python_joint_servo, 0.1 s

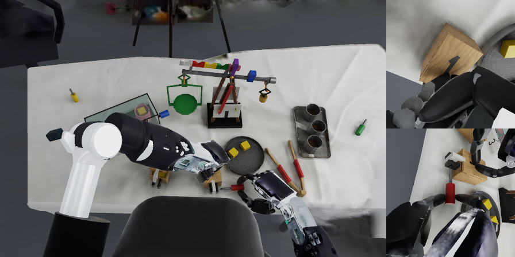R joints 5 -20 18 -108 56 -11 22, 296 -117 23, 34 70 -62, 82 10 56, 14, tips 20 5 147, 12 46 144, 0 30 93, -13 21 91, -33 33 93. L joints -111 15 -125 -90 44 30 -2, 331 -48 43, -13 -23 -97, 64 -76 9, 0, tips 17 25 144, 28 50 134, 28 31 78, 40 30 74, 52 32 72. Camera 2 2 895, 48 1 -88, 1 -100 0
right.servo_j([0.082, -0.348, 0.305, -1.890, 0.976, -0.198, 0.391])
right.gripper.move(0.014)
right.move_thumb(0.020, 0.005, 0.147)
right.move_index(0.012, 0.046, 0.144)
right.move_middle(0.000, 0.030, 0.093)
right.move_ring(-0.013, 0.021, 0.091)
right.move_little(-0.033, 0.033, 0.093)
left.servo_j([-1.942, 0.267, -2.182, -1.563, 0.769, 0.526, -0.033])
left.gripper.move(0.000)
left.move_thumb(0.017, 0.025, 0.144)
left.move_index(0.028, 0.050, 0.134)
left.move_middle(0.028, 0.031, 0.078)
left.move_ring(0.040, 0.030, 0.074)
left.move_little(0.052, 0.032, 0.072)

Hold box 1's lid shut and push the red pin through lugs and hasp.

right.gripper.move(0.000)
right.move_thumb(0.020, 0.004, 0.147)
left.servo_j([-1.928, 0.261, -2.185, -1.555, 0.766, 0.528, -0.026])
